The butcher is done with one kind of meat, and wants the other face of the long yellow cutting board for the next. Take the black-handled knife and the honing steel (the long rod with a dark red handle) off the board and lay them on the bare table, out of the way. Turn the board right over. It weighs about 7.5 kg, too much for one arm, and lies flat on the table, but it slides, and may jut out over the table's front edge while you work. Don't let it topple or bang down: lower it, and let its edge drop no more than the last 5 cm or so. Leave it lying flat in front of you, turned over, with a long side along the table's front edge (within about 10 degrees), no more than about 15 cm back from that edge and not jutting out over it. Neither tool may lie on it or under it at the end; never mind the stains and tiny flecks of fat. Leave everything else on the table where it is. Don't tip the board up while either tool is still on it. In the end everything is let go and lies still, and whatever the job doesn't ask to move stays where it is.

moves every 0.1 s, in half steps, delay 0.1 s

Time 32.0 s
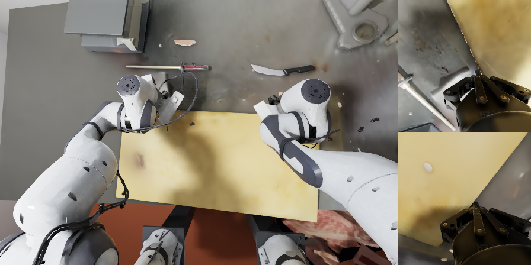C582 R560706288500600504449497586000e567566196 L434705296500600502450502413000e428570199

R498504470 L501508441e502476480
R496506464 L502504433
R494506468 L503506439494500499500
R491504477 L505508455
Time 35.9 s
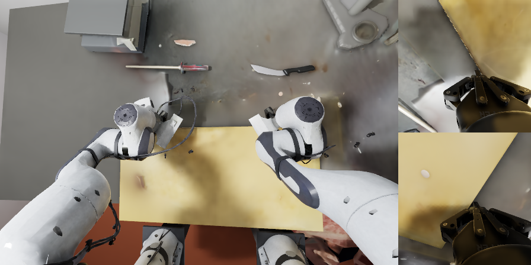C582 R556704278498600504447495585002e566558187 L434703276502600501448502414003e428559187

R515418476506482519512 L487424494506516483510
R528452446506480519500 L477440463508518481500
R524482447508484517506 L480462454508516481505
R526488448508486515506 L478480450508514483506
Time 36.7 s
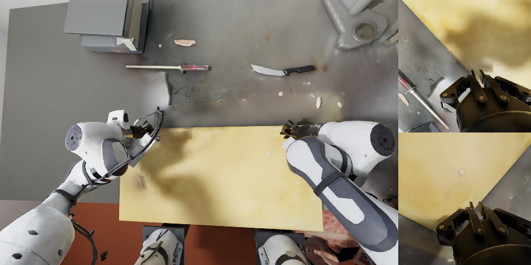C582 R567690260474596510433475570020e572548169 L423689261524597508434522428019e422549170

R522498449505486511505 L476498451507514489505
R538496433506486515500 L461498432506514485500
R526496452505490509500 L472496453505510489500
R519496457505490509506 L479496460507510489506
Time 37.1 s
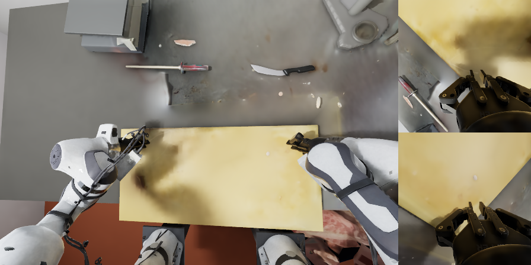C582 R572690250465593511430466563025e572545164 L417689251533594509431531435024e422546164

R524500447505488511506 L476498451507512489506
R540498433506486515505 L461498432506514485500
R531498456505490509500 L472496455505510489500
R521498459503490508505 L477498459505510489506
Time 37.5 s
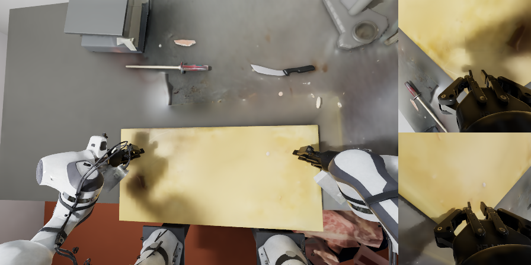C582 R578689240456589511428458555031e573544159 L411688241542590509428539442030e421545160

R524500447505486509505 L475500449507512489506
R540496431506486515500 L459498432508512485500
R530496452505492511500 L470496453505510491500
R521498457503490508506 L479498458505510491505
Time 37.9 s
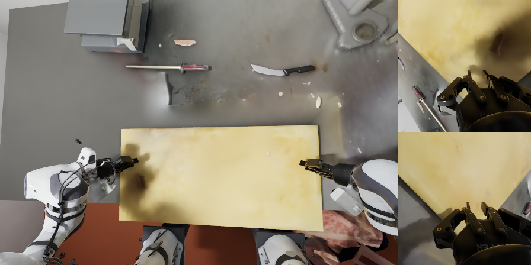C582 R584689229448584511428449547036e575544156 L404688230550586510428548450036e418545158

R524500449503486508506 L476498451505514489505
R538498431504486514505 L459498432506514485500
R532498450503490512500 L468498454505510489500
R525502457503488510506 L477500461505510491506
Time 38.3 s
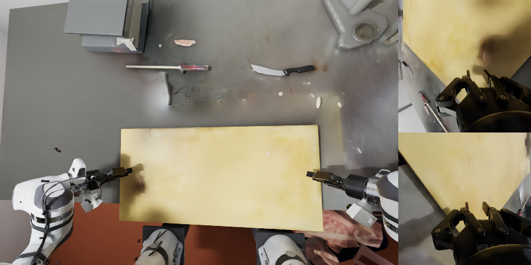C582 R590688219440580509428442539043e578544155 L398688220558581508428556459041e415545156

R526502450503486510506 L474500451505514489506
R538500433506486513500 L459498432506514485500
R530498452503490510500 L468498454505510489500
R523500459501490510505 L475500459503510490506
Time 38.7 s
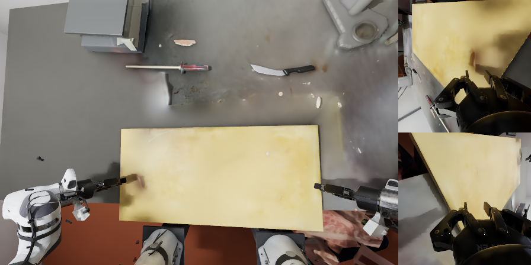C582 R595688208434575506430435530049e583545154 L392688209565576506430563467048e409547155

R526500450503486512505 L474500453505514489506
R540500433506486515500 L458498435506514485500
R532500450503490510500 L468500454505510489500
R523500457503488508506 L477498459505512489505
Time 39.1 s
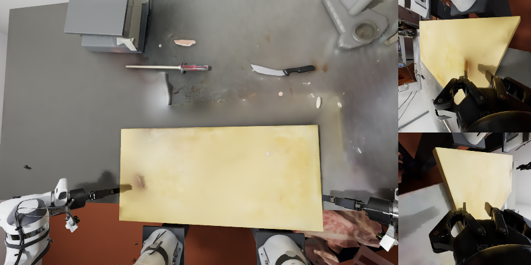C582 R602688198427569503434429522054e589547155 L386688199572570503433570476054e403549154

R522500449503484512506 L474500453505514489505
R536502431504486516505 L461500432506514485500
R530504452503490512500 L470502453505510489500
R515514460503488510500 L485514460505512489505
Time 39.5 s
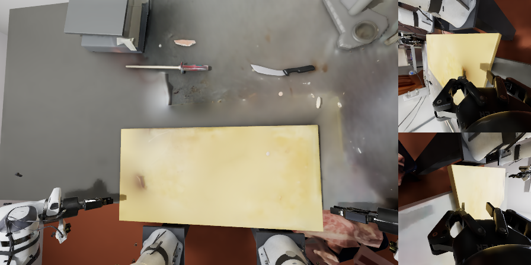C582 R607689187422562499438422513060e596550156 L380688188577563499437576484059e395553154

R506526453503484512500 L488526453506516487505
R511532444504486514500 L483530444506514485500
R504544453503488512500 L492542453506512487500e454536516
R492548465503488510500 L510548465505512489500e462534521
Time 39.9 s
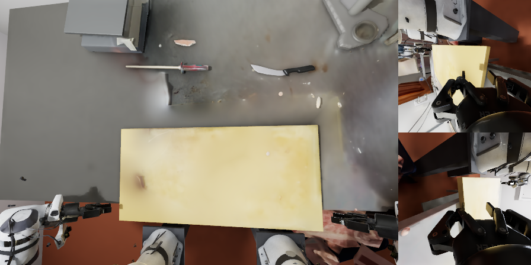C582 R608695178417555493444417504060e604555158 L377694178583556494444582494064e387558155

R487544475503490506500 L515544478501510494500
R482540482502496504500 L516540484501506496500
R478528487500496502500 L520528485
R476524489 L523526489502502498500
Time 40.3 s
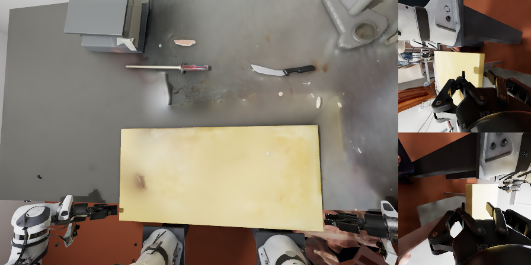C582 R604702174415552489448415500060e610559161 L382702174585552490447585498064e382563158

R477520495 L523520493
R479512497 L522512499
R479510497 L522510499
R481510496 L518510500
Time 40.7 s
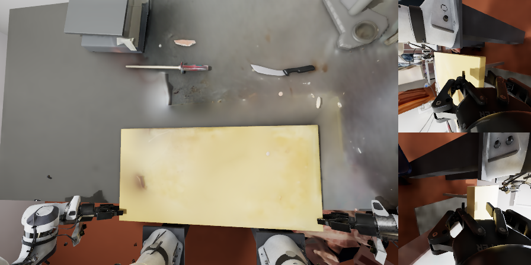C582 R600706173415552489448415500060e611560162 L386706173585552490448585498064e381564158

R488506498 L512506501
R488506498 L512506501
R488508499 L514506500
R484510498 L516506500
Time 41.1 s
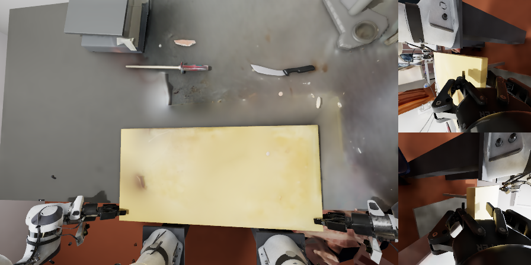C582 R598707173415552489448415500060e611560163 L388707173585552490448585498064e381564158

R486508498 L514506500
R492504499 L508504501
hold
hold
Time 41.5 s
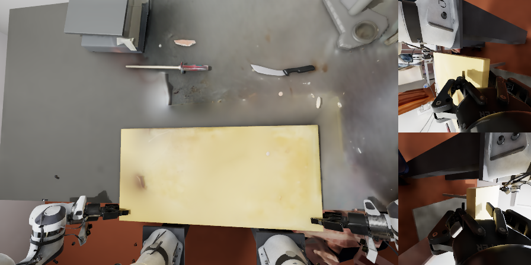C582 R596708173415552489448415500060e611561163 L390708173585552490448585498064e381564159

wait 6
R500498498 L500498502
L500496502
R500494498 L500492500
R500492498 L500490500
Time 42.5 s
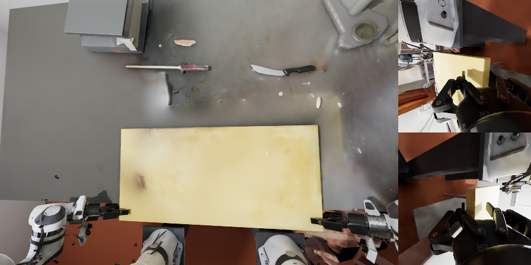C582 R596707173416552489447415500060e610560163 L390707173585552490447585499064e382564158

R498490498 L500490500
R498490498 L500490500
R498490496 L502490500
R498486496 L502490500498500500500
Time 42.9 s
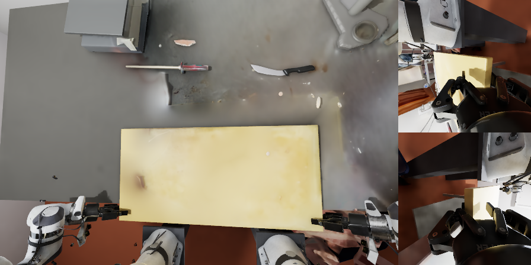C582 R596707173416553489447415500060e610559162 L390705173585553490447585499064e383563158

R498484496498502502500 L502488500
R496480497 L502484500
R496476497 L502480500
R495474495 L502474500498502496500
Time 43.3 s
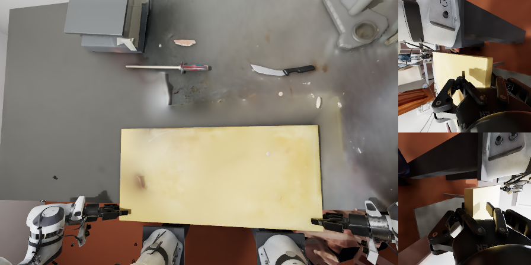C582 R596707173416553489446416501060e609559162 L390706173584554490446584498064e383562158

R495474495 L502474500
R495476495 L502478500
R495480495 L502480502
R496480497 L502480502
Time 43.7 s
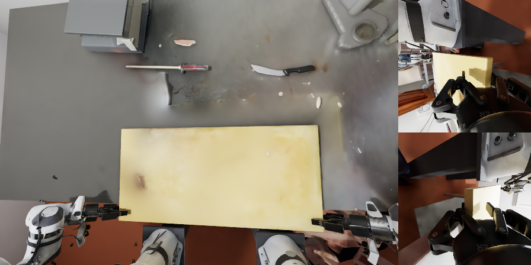C582 R596706172416553489446416501060e608558161 L390705173584554489446584498064e384562158

R496482499 L504482501
R496482499 L504484501
R496482499 L504484501
R496484499 L504486501
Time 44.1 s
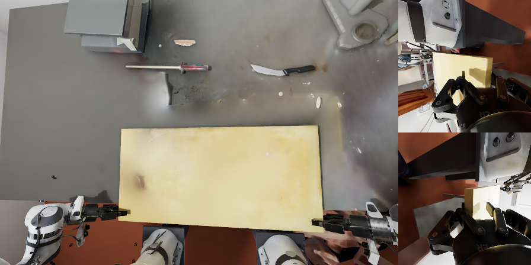C582 R596705172416553489446416501060e608558161 L390704173584553489446584498064e384561158

R496486499 L504486501
R496490499 L504490501
R496492499 L504492501
R496490500498500502500 L504488501
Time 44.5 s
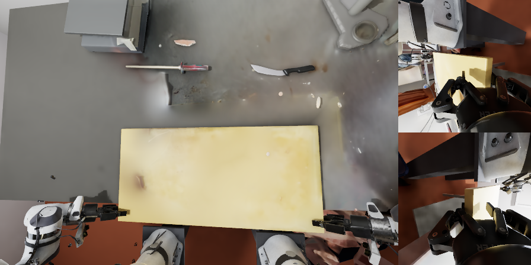C582 R596704172416553489447415501060e608557161 L390704173584553489447584498064e384561158

R494488501 L506486501498500498500
R492484499496498502500 L508480501
R490482499495498505500 L510478501496500497500
R488478501495500509500 L512474501495500491500
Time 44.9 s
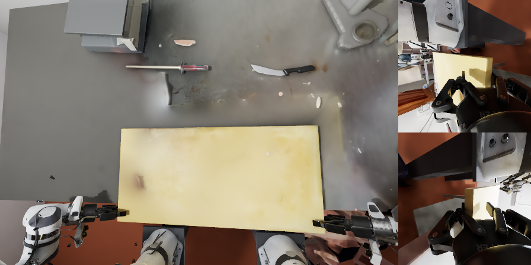C582 R596702172416552488447415503060e607557161 L390702174584553488446584497064e385561158

R488476501496500513500 L512472501494500485500
R490474501494500517500 L510470501494500483500
R490474501494500519500 L508470501494500483500
R490474503494502519500 L506470501496500482500
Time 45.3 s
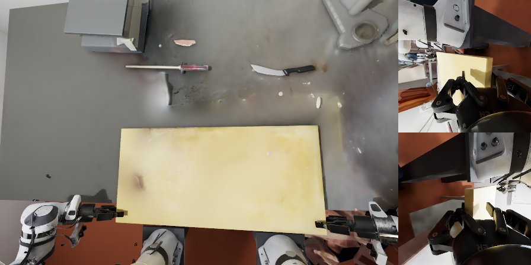C582 R596698172412545486454412506060e608558161 L389698174588546487452588494064e383562158

R490474503494502517500 L506468501496498480500
R490474503496500517500 L506468503494498481500
R490472503496500517500 L506468503494498483500
R491472505494502519500 L504470503494500483500
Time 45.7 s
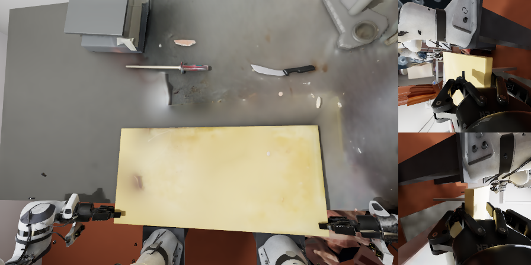C582 R596694173408537485462408509060e611560162 L389694175592537486461592490064e381565159

R491472505494502519500 L504468503496500482500
R493474505494502519500 L502470502496498480500
R491474505496502517500 L504470503494498483500
R493472507496502517500 L502468504494498483500
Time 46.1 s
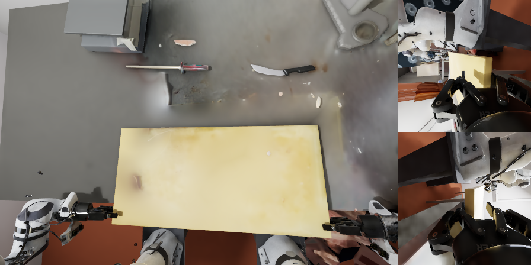C582 R596690173405527485471405513060e614563163 L388690175595528486471595487064e378568160

R493472507494502519500 L502468504494498483500
R495472507494502519500 L502468504496498482500
R495474509496504519500 L504470503496496482500
R493472509496504517500 L504468503494496483500
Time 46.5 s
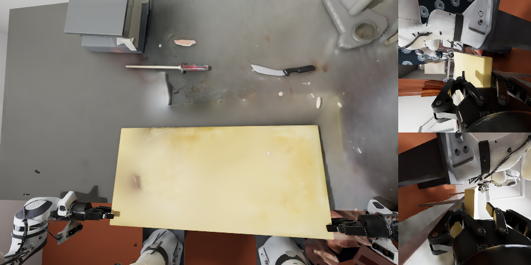C582 R597686174403518486480403516060e616566164 L388686176597519487479596484064e375571160

R493470509494504517500 L505466505494496481500
R493472509494502517500 L502468504494498481500
R493474509496502519500 L502470504494498481500
R493474511496504519500 L503470506496498482500
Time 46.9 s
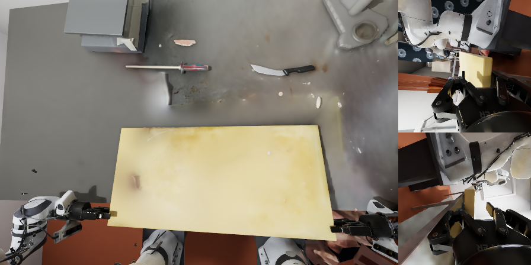C582 R597682175401508487489403520060e619568164 L387682177599509488489597480064e373574160

R493472511494504519500 L503468506496496482500
R492468513494504519500 L505464507494496483500
R489478511496502515500 L505474505494498487500
R489484509497502508500 L506480503497498490500
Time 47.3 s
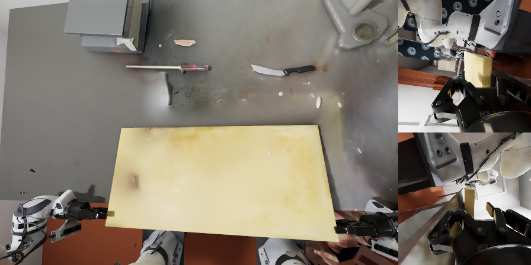C582 R597678176401500489497403524060e621571165 L387679178599501489497597477064e371576160

R489484509499502508500 L506478503497498492500
R489486509499502506500 L508482503497498494500
R489490507 L508484501497500494500
R489492507 L510486501
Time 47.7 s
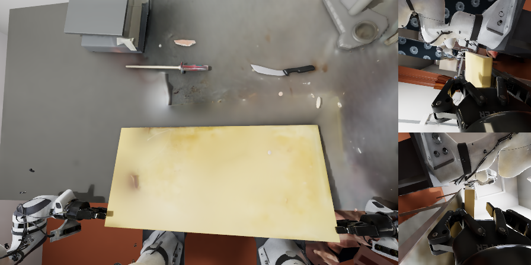C582 R597677176401499489498403525060e621571165 L387678178599500490498597476064e371576160

R487492508 L510488501
R487492508 L510488501
R487492508 L510488501
R487492508 L510488501
R487492508 L510488501
R487492508 L510488501
R487492508 L510488501
R487492508 L510488501
R487492508 L510488501
R491492509497502504460 L506488501495500495460
R495490511493502505460 L502486504491500495460
R497490510493502505460 L502486504491500493460
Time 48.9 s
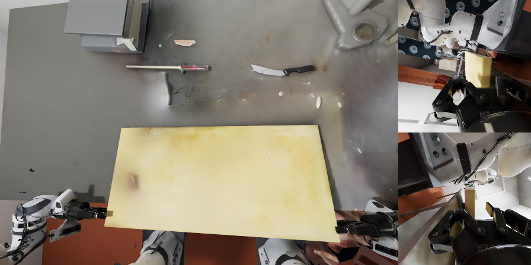C582 R598677176401499489498404527048e621571165 L386678178599500490497596473052e371577161

R493490511495500507460 L504486503493500493460
R491494509499500506462 L508490501497498492460
R500500500500500500500 L500500500500500500500
R500500500500500500504 L500500500500500500509
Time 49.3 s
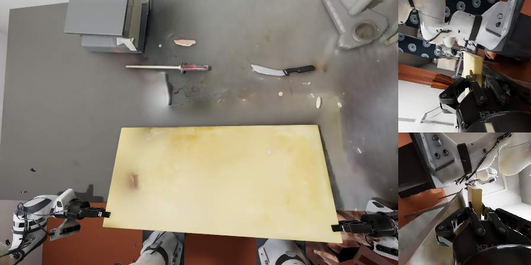C582 R599679176401500489497404529025e622572165 L385680178599500490497596472025e370578161

R500510502 L500502500500500500509
R500512502 L500504500500500500509
R500508502 L500502500
R501498506 L498494500
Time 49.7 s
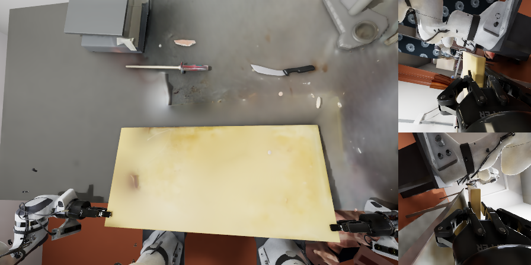C582 R598681175401501489496405529029e622573165 L386682177599502489495596472034e370578161

R499498506 L498494500
R499500506 L498496500
R499502506 L498498500
R499502506 L500498500
R499500506 L500498500
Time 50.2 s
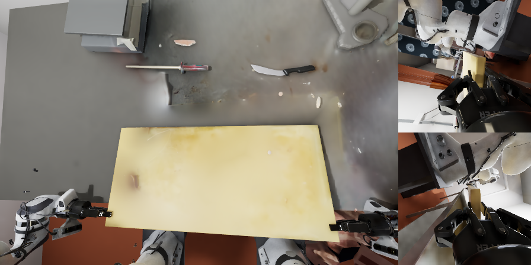C582 R598682175401501489496405529029e623573166 L386683177599502489495596472034e369579161

R499500506 L500498500
R499500508 L498498500
R499510506 L498498500
R499508506 L498496500
